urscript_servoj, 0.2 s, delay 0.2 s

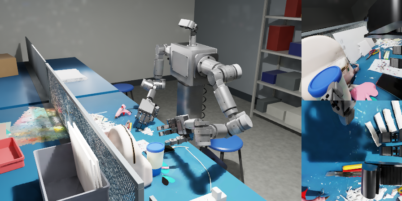R joints -87 87 -160 105 159 37 1, 327 -25 33, 7 -23 -97, -88 -47 5, 72, tips -59 -52 145, -79 -132 144, -56 -155 142, -5 -90 64. L joints -83 -47 -129 90 -112 -124 -11, 374 426 168, 94 2 -34, 2 -100 1, 129, tips -62 47 147, -95 192 126, -74 219 119, -11 105 32. Camera 904 1675 855, -32 -88 -34, -94 34 0
servoj([-1.5182, 1.5162, -2.7847, 1.8399, 2.7767, 0.6540, 0.0211]) # right
rq_move(107) # right
set_thumb([-0.059, -0.052, 0.145]) # right
set_index([-0.079, -0.132, 0.144]) # right
set_middle([-0.056, -0.155, 0.142]) # right
set_ring([-0.005, -0.090, 0.064]) # right
servoj([-1.4399, -0.8231, -2.2439, 1.5792, -1.9590, -2.1644, -0.1988]) # left
rq_move(0) # left
set_thumb([-0.062, 0.047, 0.147]) # left
set_index([-0.095, 0.192, 0.126]) # left
set_middle([-0.074, 0.219, 0.119]) # left
set_ring([-0.011, 0.105, 0.032]) # left

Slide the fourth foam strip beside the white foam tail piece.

servoj([-1.5367, 1.4390, -2.7787, 1.9184, 2.7944, 0.6648, 0.0232]) # right
rq_move(101) # right
set_index([-0.080, -0.134, 0.144]) # right
